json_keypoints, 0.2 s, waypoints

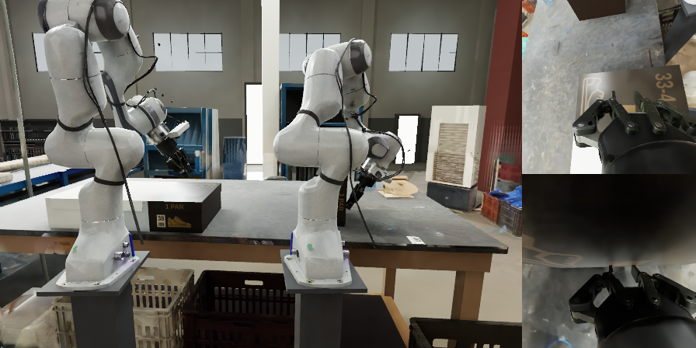R 454 -531 45, 12 48 -87, 96 -27 -1, 44. L 408 145 200, 15 -55 -82, -96 12 -25, 44. Camera -883 -130 437, 98 -2 -19, -2 -100 0
{"right": {"points": [439.4, -588.1, 149.4, 423.5, -522.3, 45.4, 484.9, -539.3, 44.7]}, "left": {"points": [389.8, 211.0, 299.1, 377.1, 149.1, 192.1, 438.6, 141.7, 208.3]}}

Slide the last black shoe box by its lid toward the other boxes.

{"right": {"points": [442.0, -585.8, 151.6, 428.2, -517.3, 48.9, 489.3, -535.3, 48.5]}, "left": {"points": [389.1, 211.4, 298.7, 376.8, 149.1, 191.9, 438.5, 142.0, 208.3]}}
